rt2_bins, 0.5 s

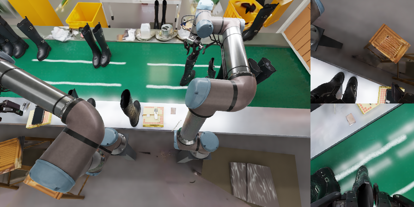R 579 -208 369, 3 0 -100, 55 83 2, 30. L 25 710 427, 0 -1 -100, -37 93 -1, 87. Camera -190 13 1007, 48 2 -88, 4 -100 1

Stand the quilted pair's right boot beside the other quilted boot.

0 149 101 128 129 128 119 168 128 128 128 128 128 128 1
